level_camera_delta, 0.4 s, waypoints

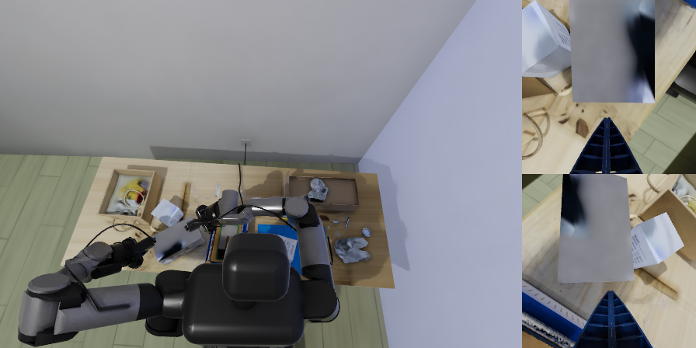R -265 1146 330, -58 81 2, -46 -35 81, 0. L -482 1149 204, 22 93 31, 49 17 -85, 0. Camera 1299, 1 89 45, 100 -2 0

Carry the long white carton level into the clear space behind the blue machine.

R495557495499500500500 L506555503500500500500
